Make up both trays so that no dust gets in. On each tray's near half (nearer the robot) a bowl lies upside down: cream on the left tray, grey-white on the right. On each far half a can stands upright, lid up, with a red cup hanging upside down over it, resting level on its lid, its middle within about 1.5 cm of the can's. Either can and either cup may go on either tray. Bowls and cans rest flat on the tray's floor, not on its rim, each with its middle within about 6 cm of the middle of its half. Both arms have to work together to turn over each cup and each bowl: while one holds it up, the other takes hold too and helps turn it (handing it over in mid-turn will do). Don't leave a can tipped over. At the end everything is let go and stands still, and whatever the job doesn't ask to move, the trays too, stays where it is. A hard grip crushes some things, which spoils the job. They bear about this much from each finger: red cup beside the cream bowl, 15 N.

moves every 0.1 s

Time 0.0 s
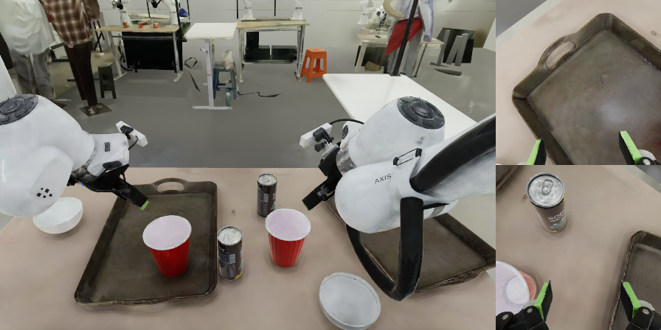C533 R543618394479585548578485560085e594509272 L429620394516587547586511450084e388508271

R496498502498501499500
R492496505496502499500
R481491512490504497500
R474489517486506496500
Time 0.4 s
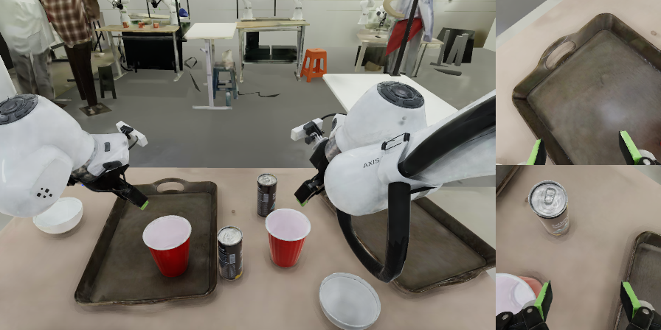C533 R538616396483590540581489558085e592509276 L429620394516587547586511450084e388508271

R464483524481509494500
R460482527479510494500
R460484527479509493500
R463488525481509494500
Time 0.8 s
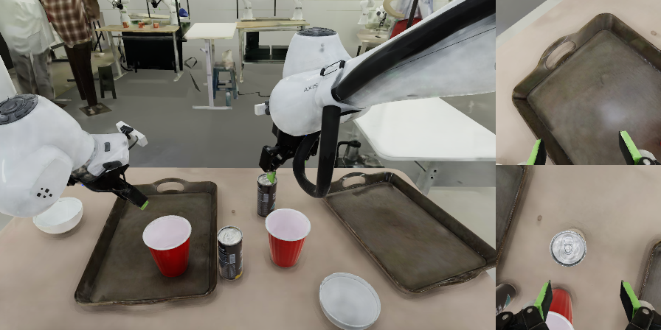C533 R522609406495599513588498548085e584513296 L429620394516587547586511450084e388508271

R472496518485507495500
R479500514489504496500
R490504508495503498500
R495505504
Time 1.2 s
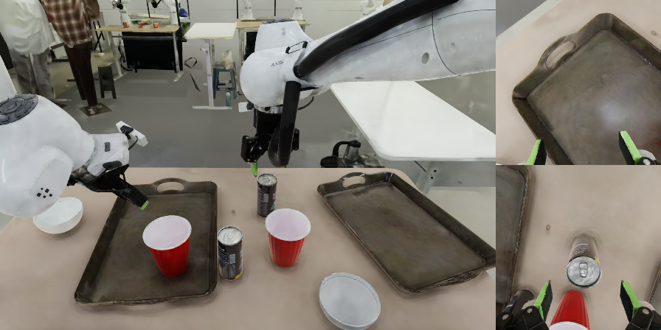C533 R514610411500600500590500543085e579519311 L429620394516587547586511450084e388508271

R500503500
hold
hold
hold
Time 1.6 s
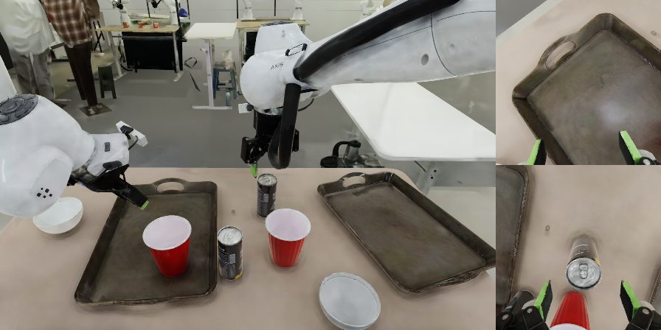C533 R514611411500600500590500543085e578520311 L429620394516587547586511450084e388508271

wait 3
R499503500499500500500
R499507500
R498515501
R497520502
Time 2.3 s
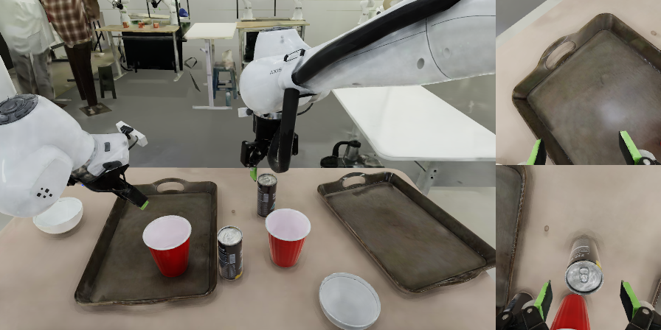C533 R514615411500600499591500543085e578520312 L429620394516587547586511450084e388508271

R497521502
R498519502
R499512501500500500460
R500508501500500500460
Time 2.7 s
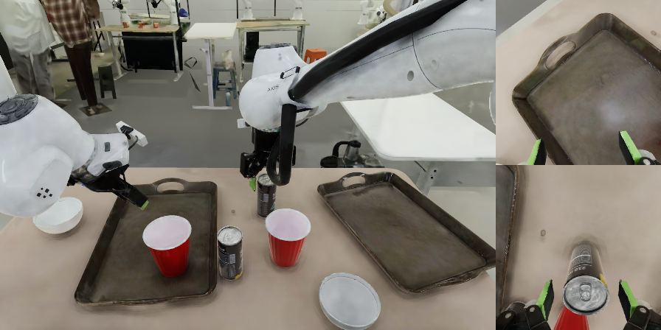C533 R514622411500600499590500543076e577522314 L429620394516587547586511450084e388508271

R500502501500500500460
R500501501500500500471
R499501501500500500480
R499501501500500500489
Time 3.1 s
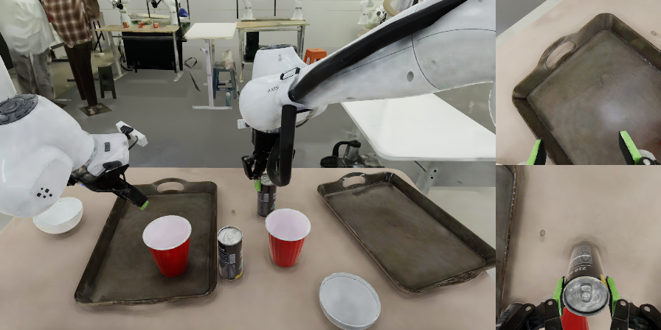C533 R514622411500600500590500543053e577522314 L429620394516587547586511450084e388508270

R499501501500500500489
R499496501500500500489 L501495500
R500491500 L502490499
R501478500 L511483493497499501500
R502468499 L520480488495499502500
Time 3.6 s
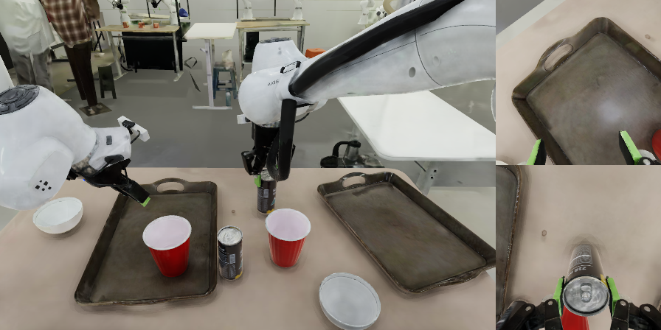C533 R514617412500600500591500542053e578521313 L433615392515588545586510451084e388508267

R510464499 L535478483492498503500
R518467499499501500490 L543480478490497503500
R534477501499502500490 L553483474488497504500
R543484501499502500490 L555484472487497504500
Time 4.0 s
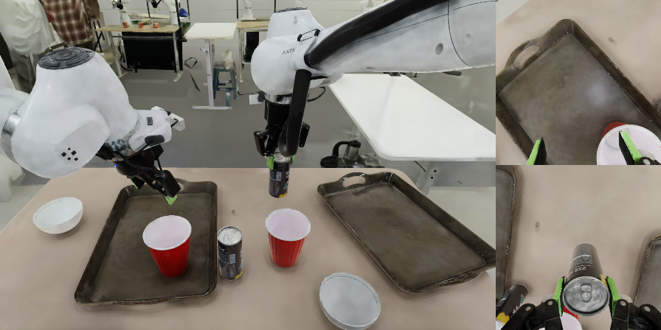C533 R524605413501600500592499540053e581518309 L452607381510594531588507452084e391508264

R554495501499503501490 L557487472486497504500
R558499501500504501490 L558487473486496504500
R561502502501504501490 L558487473486496504500
R560501502500504501490 L557487473487497504500
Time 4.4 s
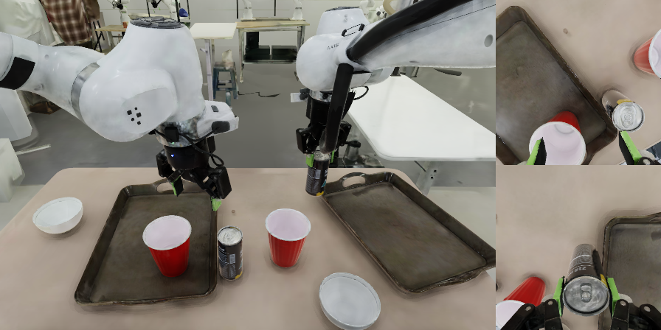C533 R550605414501600499594499534053e587514303 L477602369503599512590502456084e397508274

R559501502500504501490 L547497478489497503500
R560501503500503501490 L539507482491498502500
R558501502500503500490 L524517490494499501500
R557501502500504500490 L515520494497499501500
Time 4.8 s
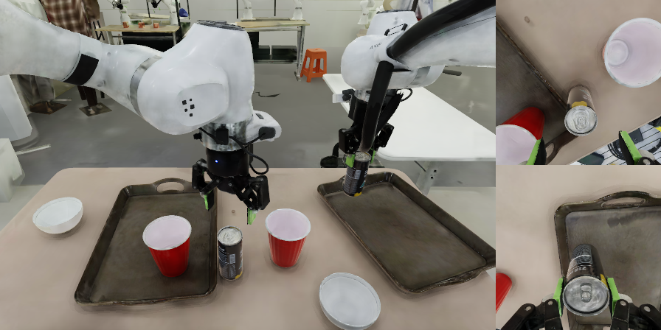C533 R576606416501600499596500528053e592513300 L491606362501600500591500458084e403510285

R548500503501503501490 L505517498
R540500502501502501490 L502514499
R524499500 L500507500
R515499500 L500502501
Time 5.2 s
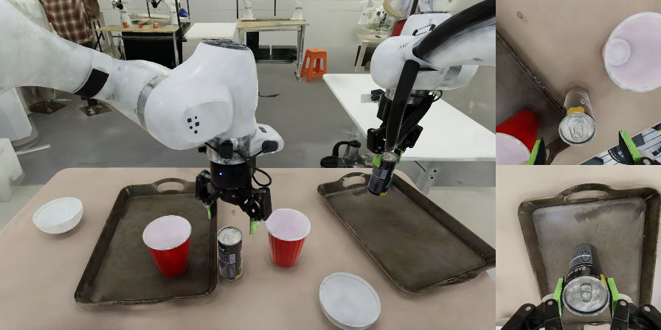C533 R591607417500600499597500525053e595513300 L492611361500600500591500458084e404511287

R504499499
R501498500
R499498500
R499498500
R499498499
R499498499
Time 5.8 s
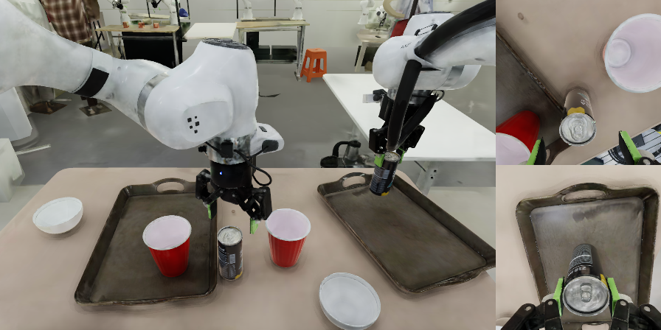C533 R592607417500600500597500526053e595513300 L492611362500600500591500458084e404511287

hold
hold
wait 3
R500504500 L499503500
R501507501 L498507500
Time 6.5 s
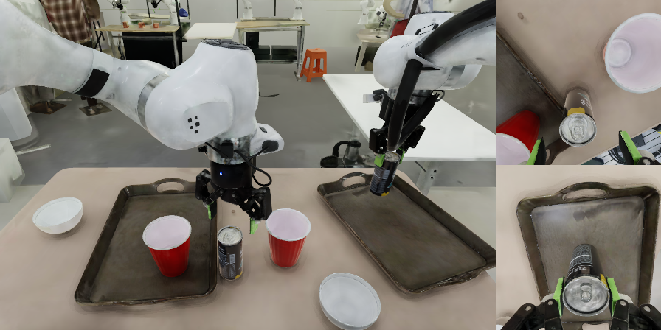C533 R592607417500600499597500526053e595513300 L492611362500600500591500458084e404511287

R502514503 L497515500
R503519504 L497520501
R504524504 L498521501
R504524504 L499519501
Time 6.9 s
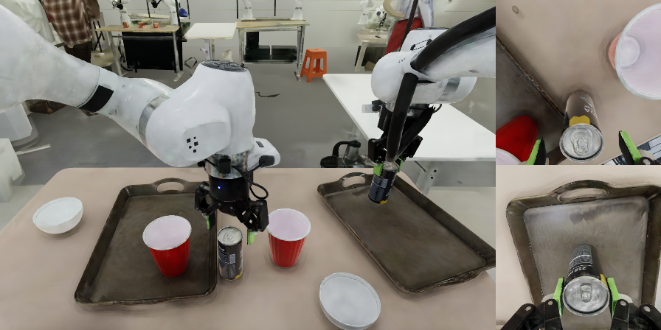C533 R593615417500600499597500526053e595514302 L491619362500600500591500458084e405511289

R503519504 L499512500500500500460
R501514503 L500508500500500500460
R500507502 L500502501500500500460
R500504501 L500501501500500500470
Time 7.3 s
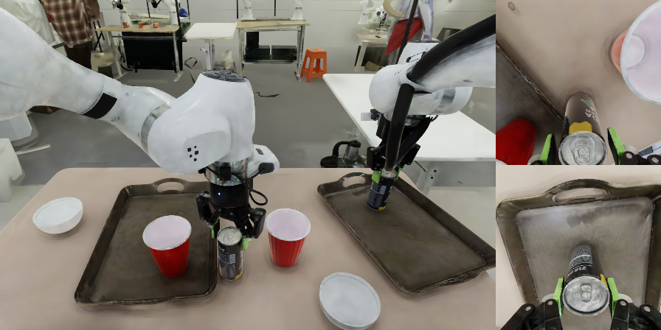C533 R594620418500600499597500526053e595515304 L491622362500600499591500458058e406512290

R500502501500501500524 L500500500500500500479
R500502501500501500524 L500500500500500500488
R500502502500500500523 L500500500500500500488
R501502502500500500513 L500500500500500500488
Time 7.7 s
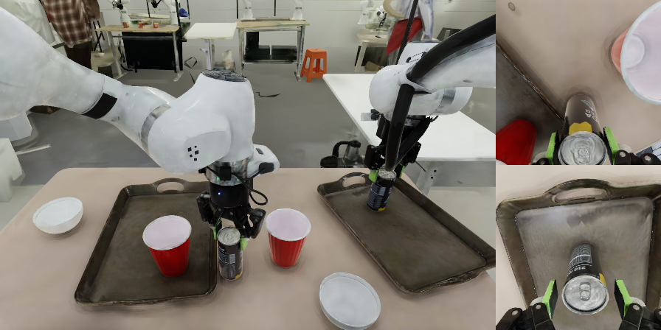C533 R594620418500600499597500525075e595515304 L491622362500600499591500458053e406512290

R501502502
R500502501
hold
hold
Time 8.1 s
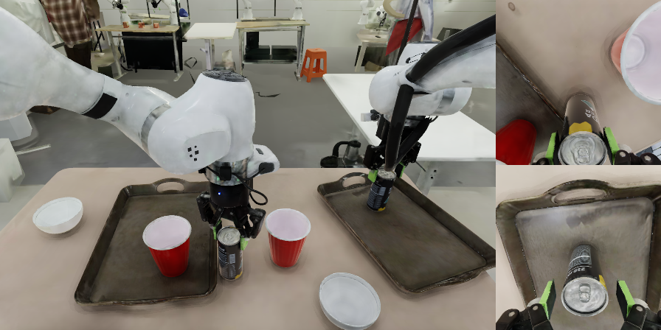C533 R594621418500600499597500525077e595515305 L491622362500600499591500458053e406512290

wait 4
R500495500 L500495500
R500490500 L500489500
R499478499 L500475500
R499470497 L500465499
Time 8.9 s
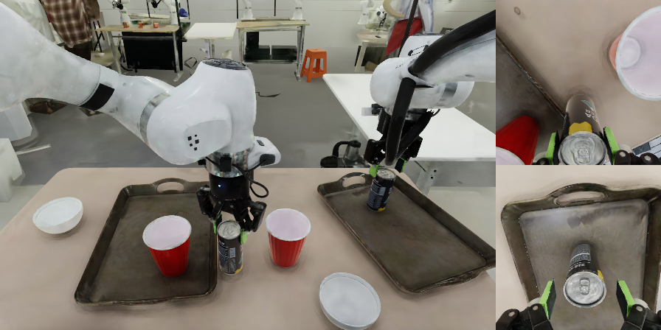C533 R593615419500600500597500525077e595514303 L491616362499600500591501458053e405511288

R491467492499497500500 L500454498
R483470487499495500500 L500449498
R469480480500492500471 L494450504500498499490
R462487474500490499471 L489455509500497500490
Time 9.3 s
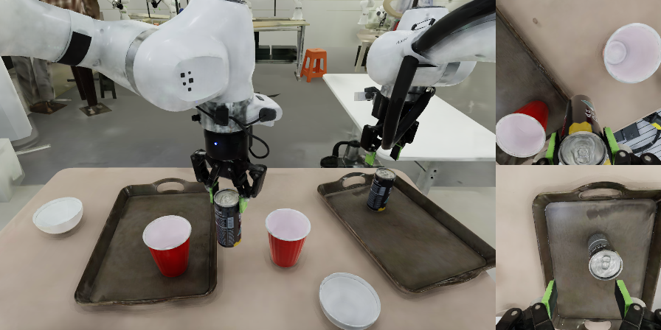C533 R584604413500600499594500534068e594512296 L489595363500600500592501460053e402510283

R454498467500487499474 L478469519499494500490
R451501466500486500484 L473477526499491500490
R451503465501486500494 L462487537500488499490
R450503466501486500500 L458492540500487499490
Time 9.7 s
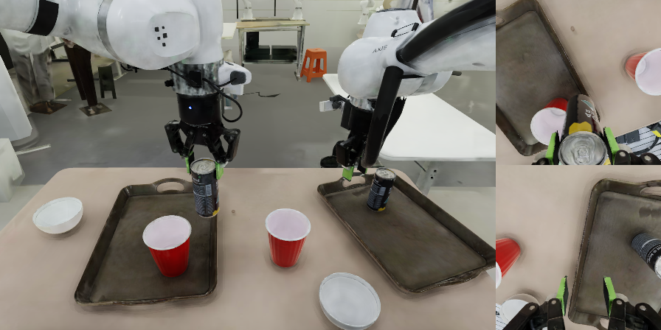C533 R562604398500600500584500553047e591510286 L475587377500600500597500475053e400509284

R449503466500486500500 L454495543500486499490
R449503466500486500500 L456495543500486500490
R451502467500486500500 L457495543500487500490
R450502466501486500500 L458496543500487500490
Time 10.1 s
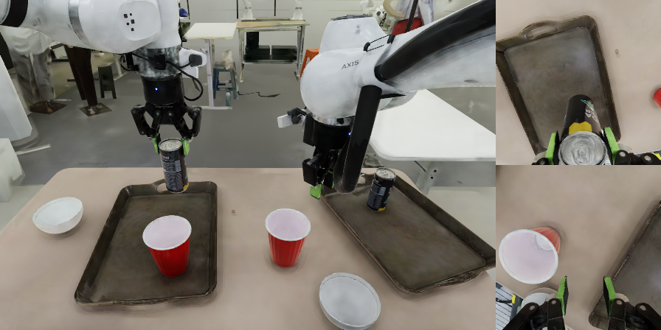C533 R540606384500600500571500571047e590509279 L455586395500600500600500496053e398510290

R454506469500487500500 L463504537500489500490
R459510472500488500500 L471512530500491500490
R471512481500491500500 L484525518500494500490
R478512486501494500500 L489533512501496500490
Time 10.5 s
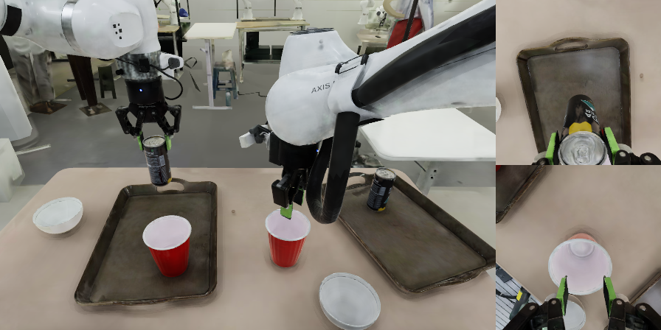C533 R524609373500600500558500581047e588509277 L444593406500600499600500509053e397512296

R489511493 L496537504
R495510497 L500534502
R500505501 L501521500
R501502501 L501513501
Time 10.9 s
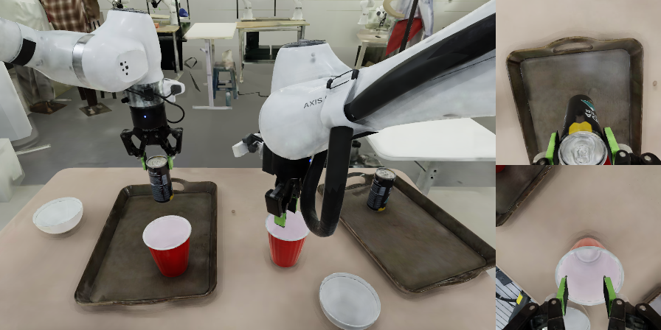C533 R521613372500600500557500582047e588509278 L443606407500600500600500510053e398513299

L500503500
hold
hold
hold
hold
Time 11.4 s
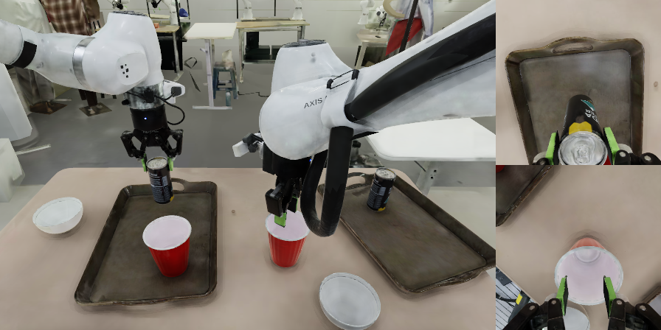C533 R521613372500600500557500582047e588509278 L443607407500600500600500510053e398513299

hold
hold
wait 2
R503506500
R505513500
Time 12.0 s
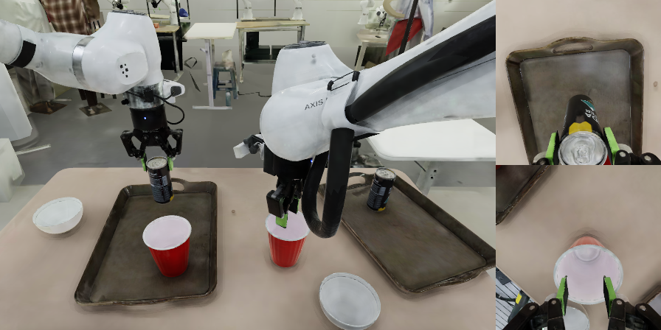C533 R522614372501600500558499582047e588509278 L443607407500600500600500510053e398513299

R504514501
R501513501500499500512
R500511501500499500512
R500512501500500501509
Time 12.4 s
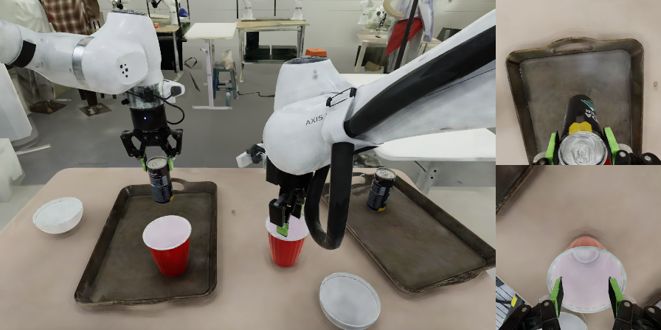C533 R523619371501600500557499582059e587509279 L443607407500600500600500510053e398513299

R500510502
R499506502
R498507501
R498509501
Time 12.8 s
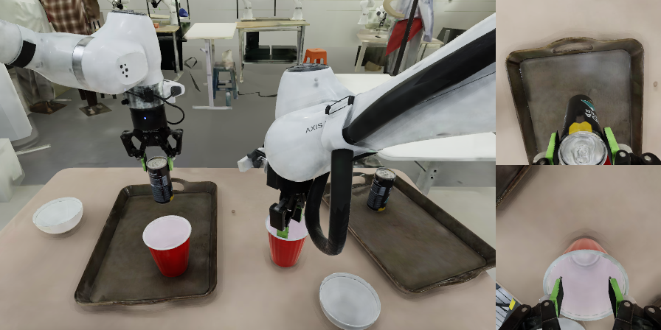C533 R524622372500600500557500582059e587509281 L443607407500600500600500510053e398513299

R498509501
R499507501
R500505500
R499505500
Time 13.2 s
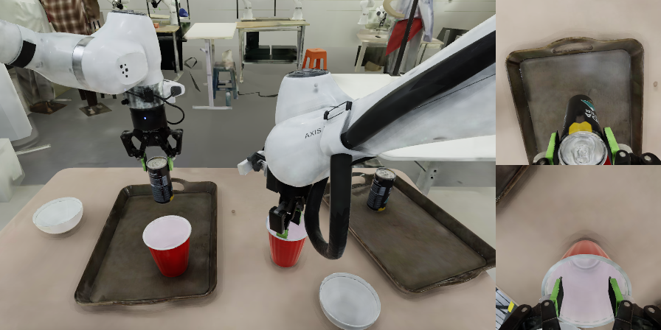C533 R523624372500600500557500582059e587509281 L443607407500600500600500510053e398513299

R499505500
R499506500
R500506500
R500506500
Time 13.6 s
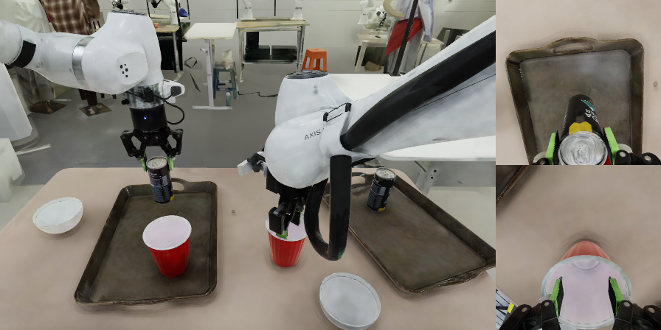C533 R523624372500600501557500582059e586509282 L443607407500600500600500510053e398513299

R500506500
R500507500
R500506500
R500506500
R500506500
R500506500
R500500500
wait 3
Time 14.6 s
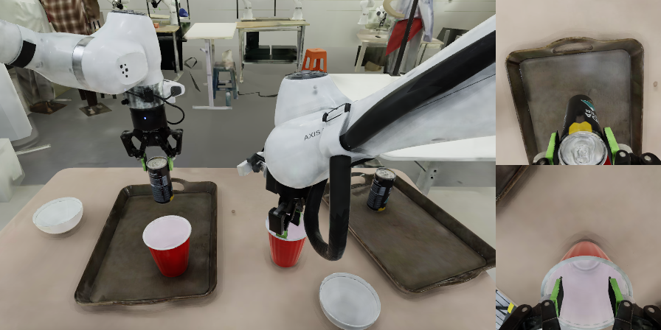C533 R523624372500600500557500582059e586509282 L443607407500600500600500510053e398513299

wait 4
R500495500 L500503501
R500490500 L500507501
R498480501501499503500 L500515501
R497474500502499505500 L499520502
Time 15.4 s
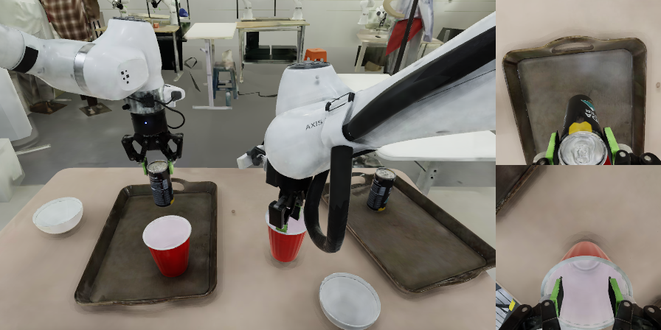C533 R523619373498600501557500582059e588509279 L443611407500600500600500510053e398513300

R495470501503497510500 L499523503
R492471502504495514500 L499523503
R489475504506494519500 L499519502
R487480504507494522500 L499515502
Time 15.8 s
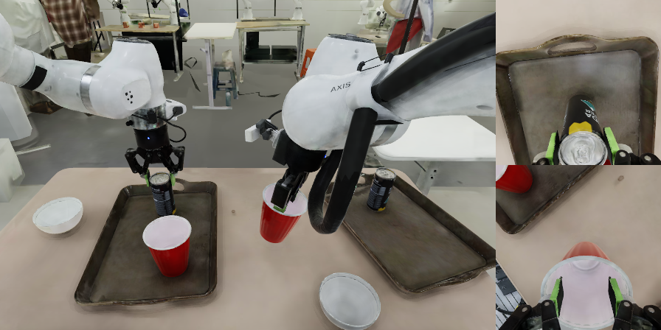C533 R519607375475597507550506587059e592509271 L443619407500600500600500510053e398514303

R486483505507493524500 L499507502
R487482506507493524500 L499504501
R486481506507493524500 L499502501500500500523
R486480505508493524500 L499502501500500500523
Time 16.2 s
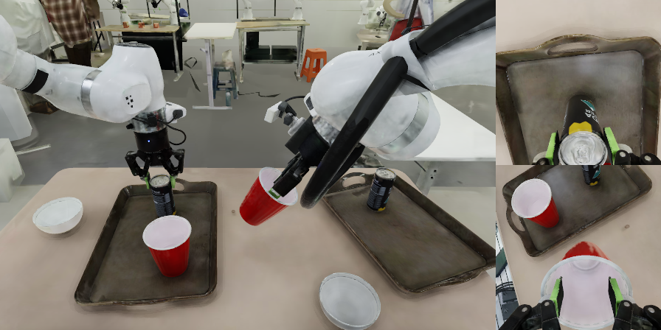C533 R513600377443581512537512592059e598509269 L443621408500600500600500510057e398514303

R486480506508493524500 L500501501500500500523
R486480507508493524500 L500501500500501500514
R486480506508492524500 L500501500500501500505
R486481507508493524500
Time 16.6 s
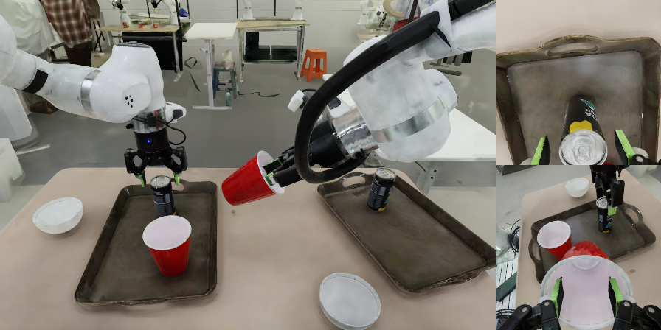C533 R507591380418555512521512597059e602509272 L443621408501600500600499509076e398514303

R487480509507493524500
R486480509507493524500
R487480509507493524500
R487481508508493523500
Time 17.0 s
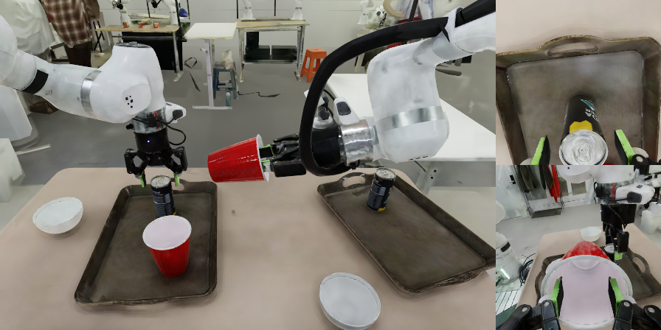C533 R501583382403522505507507600059e599509281 L443621408500600500600499509076e398514303

R489483507507494520500
R491485506505496517500
R494490504503498511500
R497493503502499507500
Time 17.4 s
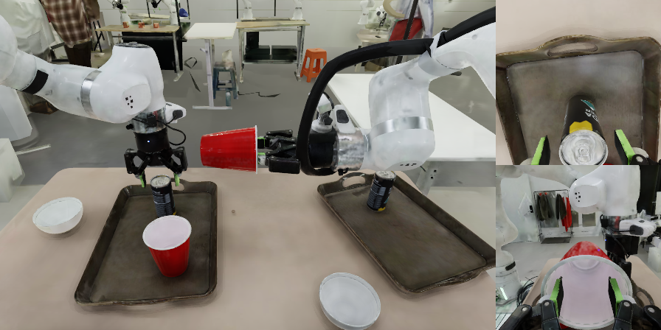C533 R498578384400501500500501600059e594510289 L443621408501600500600499509076e398514303

R499495502501499503500
R500498501
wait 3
L500495500
L500490500
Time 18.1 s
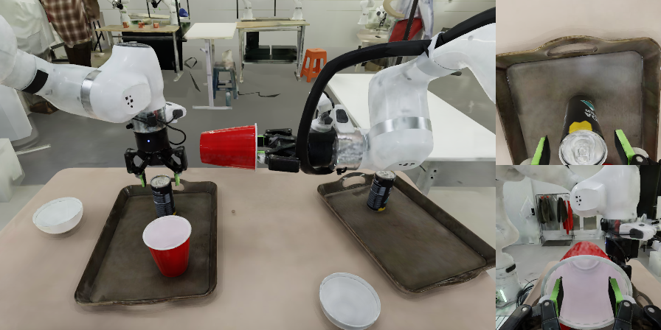C533 R498577384400500499499501600059e593510290 L443620408501600501600499509076e398514303

L500477499
L500468498
L502462496500500495500
L504463494500500491500
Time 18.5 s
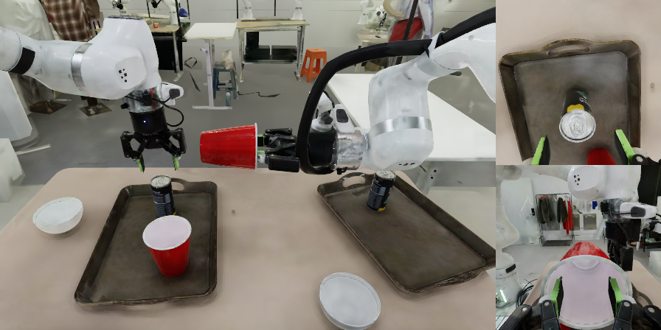C533 R498577384400500499499500600059e593510290 L444607407506600501599494509076e397512298

L505471490500501485500
L508478487500501481500
L510485486500501476500
L511486485501501475500
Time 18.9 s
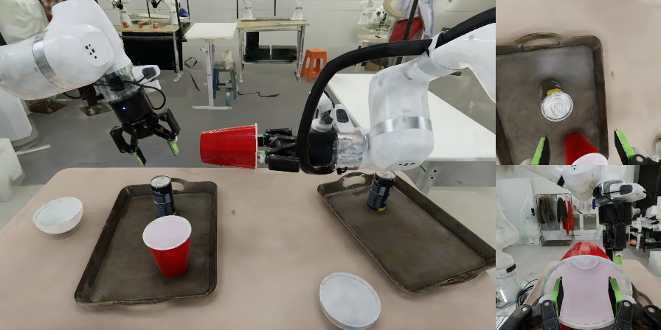C533 R498577384400500499499500600059e593510290 L448597403535594501593465508076e394510289

L513486485501501474500
L513486484502501474500
L512486485502502474500
L512486484501502475500
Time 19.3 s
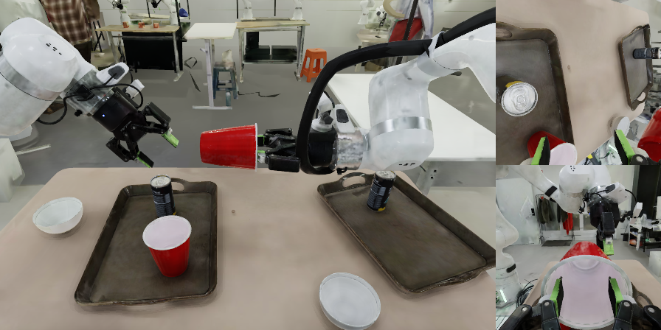C533 R498577384400500499499501600059e593510290 L454591397568573502573432505076e391508282

L513484485501501475500
L513484485501501474500
L512485483501502474500
L512485484501502474500
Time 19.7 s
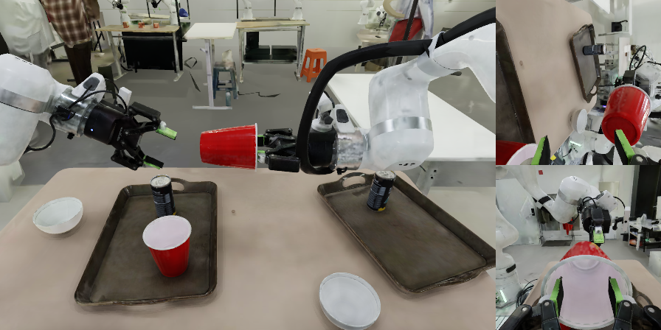C533 R498577384400500499499501600059e593510290 L459584391591542502542409503076e389508281

L513484486501501475500
L513485486502501475500
L515488488502501479500
L517490490501501482500
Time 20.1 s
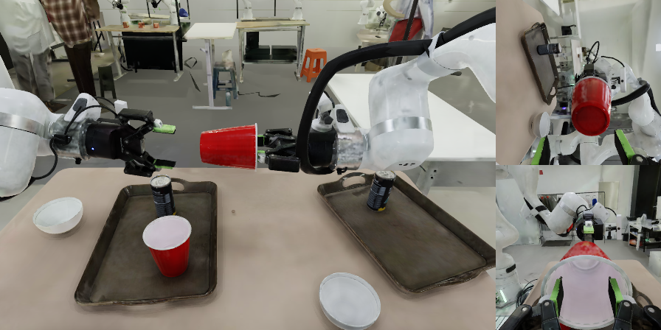C533 R498577384400500499499501600059e593510290 L465579386600510501510400501076e389509283

L520492494500501488500
L518495496500501493500
L513497498
L510498498
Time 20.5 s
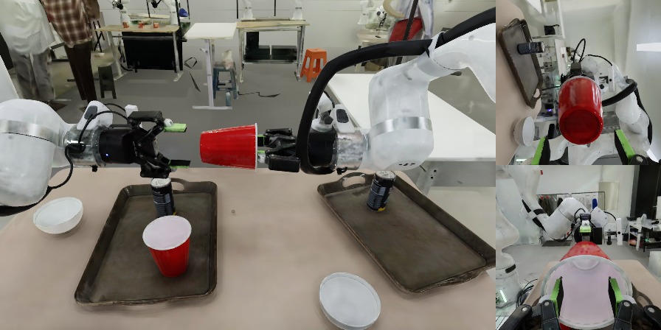C533 R498577384400500499499501600059e593510290 L471577384600501501501400501076e390509286

L505500500
L503500500
hold
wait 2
L509499499
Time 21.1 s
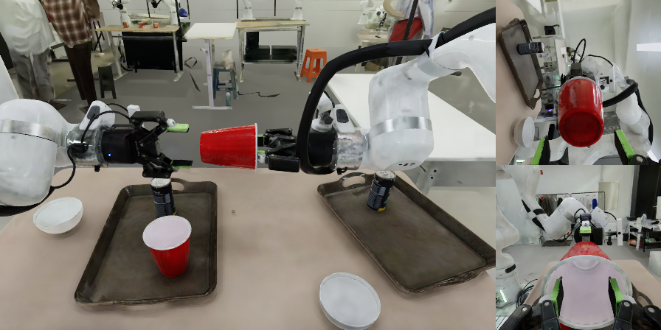C533 R498577384400500499499501600059e593510290 L472577384600501500501400500076e390509286

L516499499
L520500500
L513500500
L510500500500500500492
